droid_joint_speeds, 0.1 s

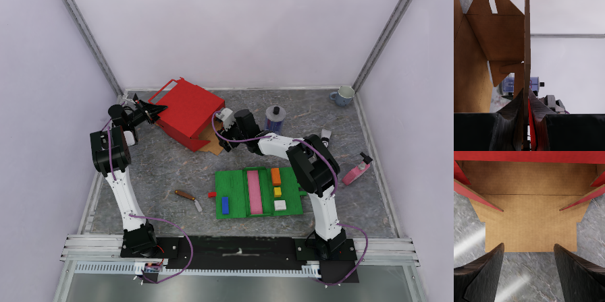R joints 35 122 78 10 -15 -10, 431 47 55, 50 67 -55, 80 -60 0, 60. L joints 18 138 81 58 65 -91, 543 302 124, 68 -73 0, 0 0 100, 2. Camera -153 -5 970, 50 4 -87, 2 -100 -4

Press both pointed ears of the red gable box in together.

[-0.01, -0.07, -0.32, 0.41, 0.00, 0.04, 0.36, 0.00, 0.00, 0.00, 0.00, 0.00, 0.00, 1.00]
